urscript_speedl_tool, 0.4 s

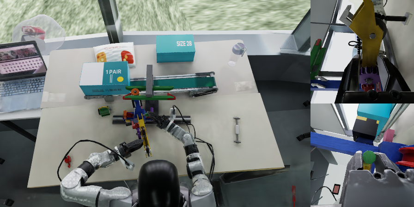R -46 951 417, -84 -16 52, -4 97 24, 16. L -75 942 276, 88 3 47, 0 100 -7, 24. Camera 1063, -1 90 45, 100 2 0

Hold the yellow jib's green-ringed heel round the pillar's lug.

speedl(in_tool([-0.009, 0.002, 0.005, 0.00, 0.00, 0.00]), a=5) # right
rq_move(255) # right
speedl(in_tool([0.000, -0.001, 0.001, 0.01, -0.01, 0.00]), a=5) # left
rq_move(255) # left
